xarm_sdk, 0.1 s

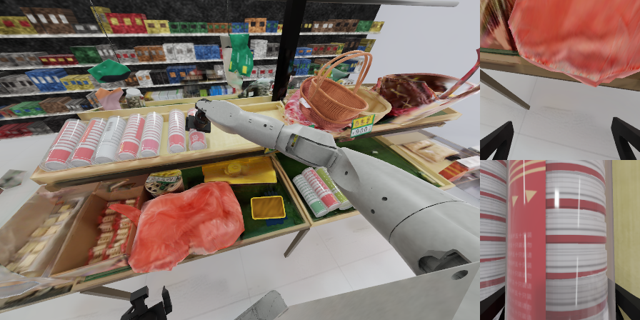R 884 -86 458, 66 14 -74, -17 -93 -34, 75. L 376 294 130, 78 6 -62, -2 -99 -12, 89. Base. Head -28 42. Camera 177 27 858, 65 -35 -67, -47 -88 0
right.set_servo_cartesian([883.6, -86.0, 458.4, -155.6, -35.8, -25.5])
right.set_gripper_position(709)
left.set_servo_cartesian([376.2, 293.9, 130.3, -168.7, -50.8, -10.0])
left.set_gripper_position(844)
base.move(0.0, 0.0, 0.0)
head.move(-28.0, 42.2)

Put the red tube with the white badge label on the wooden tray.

right.set_servo_cartesian([883.4, -85.7, 458.4, -155.6, -35.8, -25.6])
right.set_gripper_position(846)
left.set_servo_cartesian([376.2, 293.9, 130.3, -168.7, -50.7, -10.0])
